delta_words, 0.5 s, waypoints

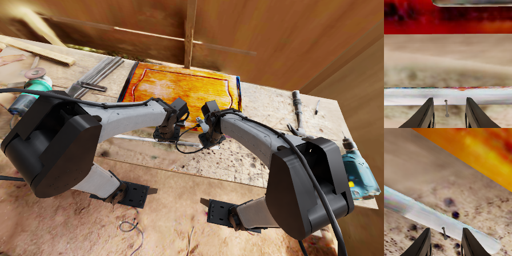R 126 570 199, 0 100 1, 90 -1 44, 28. L -61 575 215, 0 100 -1, 100 0 -9, 29. Camera 601, 8 90 44, 100 -9 0

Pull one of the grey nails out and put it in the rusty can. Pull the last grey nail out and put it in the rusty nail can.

R down 8 near 2 tipnear 1 close 1 L left 3 down 3 near 4 tipleft 1 close 1
